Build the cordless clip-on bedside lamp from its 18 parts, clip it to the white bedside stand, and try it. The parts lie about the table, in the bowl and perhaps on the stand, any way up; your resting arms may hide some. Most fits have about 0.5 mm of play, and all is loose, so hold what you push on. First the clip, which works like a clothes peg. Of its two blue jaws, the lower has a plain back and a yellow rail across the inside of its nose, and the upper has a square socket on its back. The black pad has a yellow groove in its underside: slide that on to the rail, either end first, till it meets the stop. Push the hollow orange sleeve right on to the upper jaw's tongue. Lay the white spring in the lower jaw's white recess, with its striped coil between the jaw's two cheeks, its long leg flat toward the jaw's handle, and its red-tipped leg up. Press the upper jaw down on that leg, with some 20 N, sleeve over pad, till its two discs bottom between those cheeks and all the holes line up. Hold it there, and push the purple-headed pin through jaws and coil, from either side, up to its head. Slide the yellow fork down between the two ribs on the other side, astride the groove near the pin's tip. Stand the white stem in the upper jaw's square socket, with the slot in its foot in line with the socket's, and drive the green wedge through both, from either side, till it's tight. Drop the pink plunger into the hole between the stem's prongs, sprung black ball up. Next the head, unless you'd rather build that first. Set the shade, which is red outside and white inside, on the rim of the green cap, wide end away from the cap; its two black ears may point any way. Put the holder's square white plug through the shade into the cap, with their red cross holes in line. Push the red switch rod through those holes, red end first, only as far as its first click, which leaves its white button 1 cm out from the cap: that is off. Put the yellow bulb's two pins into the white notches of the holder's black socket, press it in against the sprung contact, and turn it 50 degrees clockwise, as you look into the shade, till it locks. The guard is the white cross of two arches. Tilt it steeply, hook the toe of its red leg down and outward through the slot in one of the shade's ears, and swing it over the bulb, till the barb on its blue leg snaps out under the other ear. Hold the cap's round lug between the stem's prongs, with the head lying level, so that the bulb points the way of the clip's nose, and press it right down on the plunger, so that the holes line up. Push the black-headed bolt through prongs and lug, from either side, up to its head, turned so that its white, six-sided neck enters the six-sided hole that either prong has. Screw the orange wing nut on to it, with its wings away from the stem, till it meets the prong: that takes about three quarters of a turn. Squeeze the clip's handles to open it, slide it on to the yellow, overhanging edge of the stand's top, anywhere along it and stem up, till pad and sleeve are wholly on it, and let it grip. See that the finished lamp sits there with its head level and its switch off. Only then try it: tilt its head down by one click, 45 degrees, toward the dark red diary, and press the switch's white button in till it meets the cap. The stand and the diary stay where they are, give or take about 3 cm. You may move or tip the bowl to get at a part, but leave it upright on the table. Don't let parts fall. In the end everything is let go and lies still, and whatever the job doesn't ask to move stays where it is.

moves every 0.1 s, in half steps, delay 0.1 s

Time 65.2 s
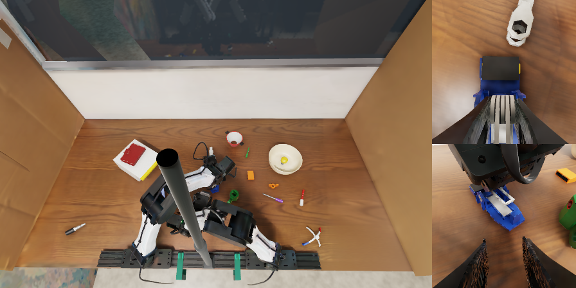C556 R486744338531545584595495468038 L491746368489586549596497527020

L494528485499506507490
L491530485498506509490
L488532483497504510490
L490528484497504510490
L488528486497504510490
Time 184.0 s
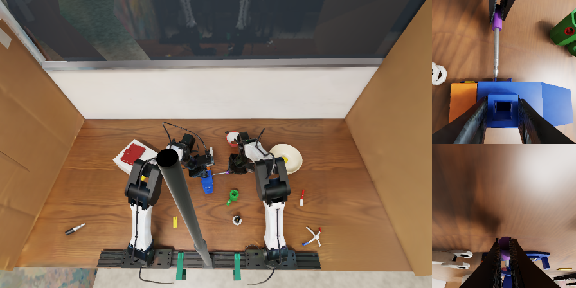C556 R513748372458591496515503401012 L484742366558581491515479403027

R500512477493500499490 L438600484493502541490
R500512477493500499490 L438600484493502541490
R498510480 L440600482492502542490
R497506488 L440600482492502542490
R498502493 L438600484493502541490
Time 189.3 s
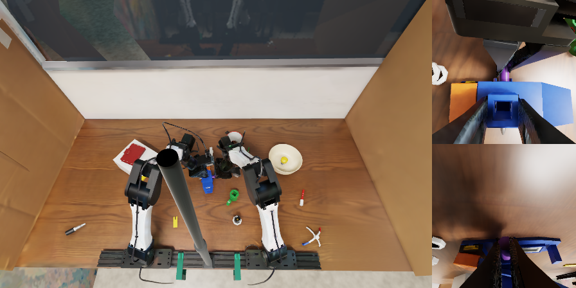C556 R496750366459591494514500401012 L484742367558581491515479403027

R494500501 L489522504502502510490
R494500501 L488522506502502510490
R494500501 L488522506502502510490
R494500501 L489522504502502510490
R498500499 L492514501501500506490
R503500500500500500490 L497506497500500503490
L498504499
L498500499500500500490
R503500500501500498523 L498500499500500500522
R503500500501500498523 L498500499500500500522
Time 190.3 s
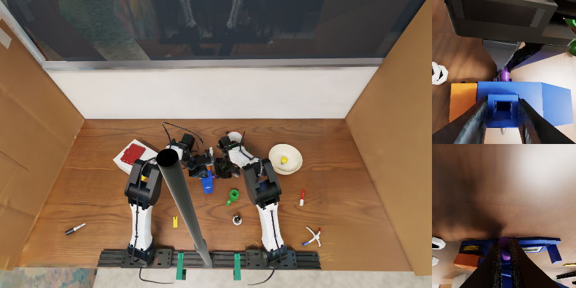C556 R495750366458591494514500401017 L484742367558581491515479403029

R504502501501500498517 L498500499500500500518
R519504508502504494500
R524506512503504493500
R521506509503504493500
R540468514505506494500 L482464503503500500500
R557432518505506497500 L463430508504498498500
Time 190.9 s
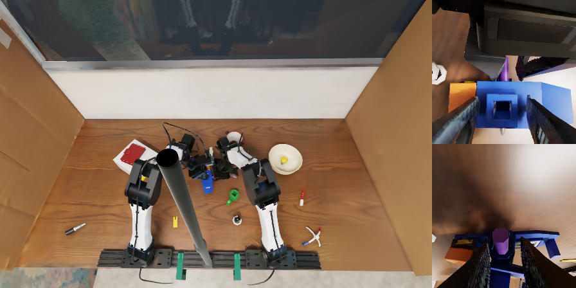C556 R494749365457590492515499401034 L484743366558581490515478404047

R555412518508504496500 L439412518508494499500
R534398525517498501500 L432394540520492498500
R486404504520478498500 L410404533517482498500
R451418481518464494500 L388424518510474503500
R417432459520442488500 L370428509506466505500
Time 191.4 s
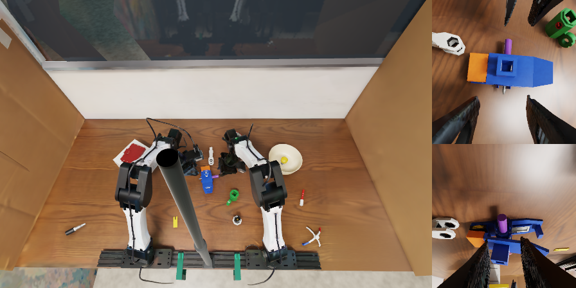C556 R500736366460591491517498402034 L467730368558581496527476407047

R390440440523426485500 L365428502507464508500
R383446429528414484500 L365424499511462509500
R388456425529408483500 L365422492511462512500
R397476417529406480500 L365424479508460512500
R401492413529404480500 L364428471507458511500
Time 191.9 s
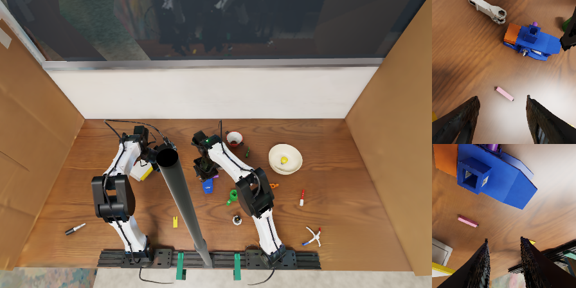C556 R474724349474596486566507426034 L439717368555582515553480417047

R410514402529402480500 L367430458506456512500
R413522397529402480500 L370432447506456512500
R431546391526404477500 L379432434504454514500
R448566389523406475500 L382434426504454514500
R470576409519422477500 L391438412502452514500
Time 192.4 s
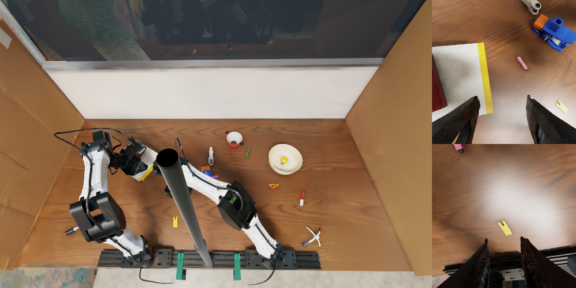C556 R454727324492599491598506481034 L413703358543584534577486438047

R487580430516438480500 L397440405502450514500
R493574464513462484500 L409444393499448514500
R492564488513480490500 L416444387499446514500
R498548499509490492500 L430448377499444514500
R514536498504494488500 L440452370496442515500
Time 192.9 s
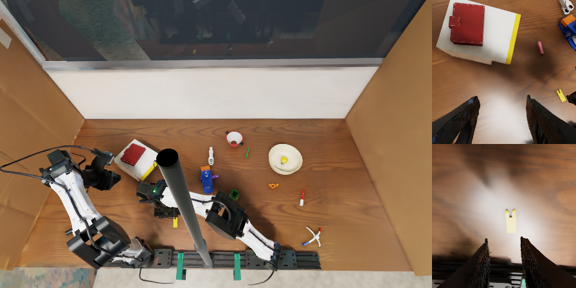C556 R446737317495600499600505506034 L393692337522586547596491472047

R518528494502494488500 L453452386497448516500
R516526493502494488500 L458450405499456517500
R518524491500496490500 L472466442497472513500
R516524490500496490500 L484476472497486510500
R515522491500496490500 L494484488498496509500
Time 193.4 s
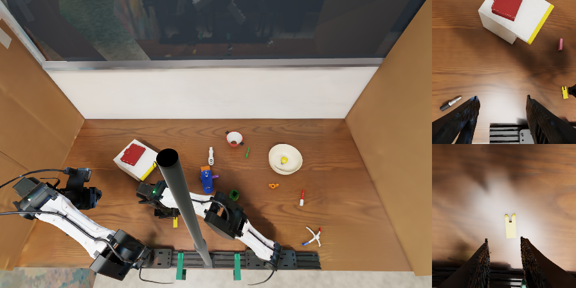C556 R447738316498600500600502507034 L386685321504586550600497498047

R509514495501498493500 L496484489498496506500
R507506498 L496484489498496506500
R506502499 L496484489499496507500
L496488492499498507500
L499492494
